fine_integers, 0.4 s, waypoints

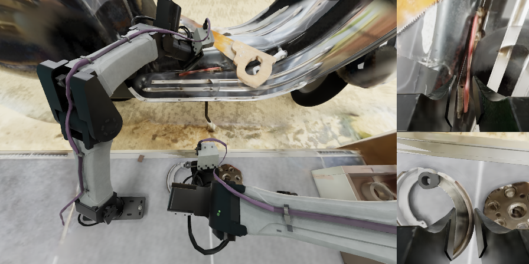R 98 -29 59, 57 9 -82, 9 -99 -4, 27. L 552 -7 166, 46 -67 -58, -88 -28 -38, 25. Camera 53 -4 549, 41 -2 -91, -2 -100 2
9787,-2905,5921,-29258,-1145,-9279,2726,55152,-666,16566,19596,-17292,13082,2481

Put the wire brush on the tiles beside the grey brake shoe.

9747,-4019,5605,-29301,-898,-10430,0,55671,-1416,14577,19555,-17536,12595,2412
